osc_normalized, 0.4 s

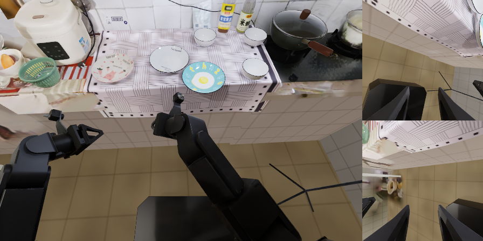R 472 105 81, 38 59 -72, 6 -79 -61, 40. L 439 312 82, 55 -43 -72, 21 -76 61, 40. Base. Camera 219 27 572, 49 0 -87, 0 -100 -1

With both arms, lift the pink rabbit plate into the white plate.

[0.000, 0.000, 0.000, 0.000, 0.000, 0.000, 0.21, 0.000, 0.000, 0.000, 0.000, 0.000, 0.000, 0.21, 0.115, 0.044, 0.000]
